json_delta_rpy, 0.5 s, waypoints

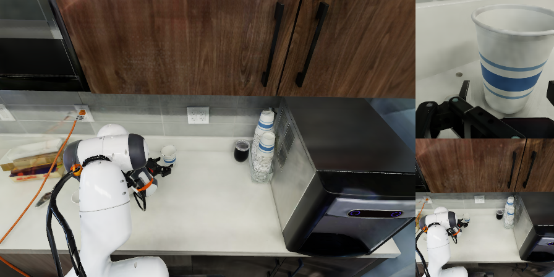R 691 -1 42, 79 -53 -29, -56 -83 0, 89. Camera -150 -208 1004, 73 -2 -68, -1 -100 2

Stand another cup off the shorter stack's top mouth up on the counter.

{"arm": {"position": {"x": -55.2, "y": -1.2, "z": 39.6}, "rotation": {"roll": 3.1, "pitch": -7.7, "yaw": -1.1}}}
